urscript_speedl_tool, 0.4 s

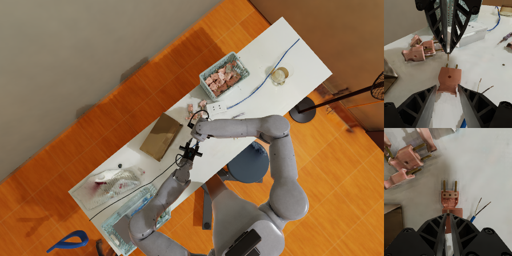R 51 1053 42, -1 100 0, 86 1 -51, 4. L 32 1089 -9, 28 50 82, 95 0 -33, 28. Camera 1129, 1 100 6, 100 -1 0

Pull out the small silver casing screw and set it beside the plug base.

speedl(in_tool([0.000, 0.000, -0.003, -0.01, 0.00, -0.01]), a=5) # right
rq_move(255) # right
speedl(in_tool([-0.005, 0.000, -0.017, 0.00, 0.00, 0.00]), a=5) # left
rq_move(186) # left
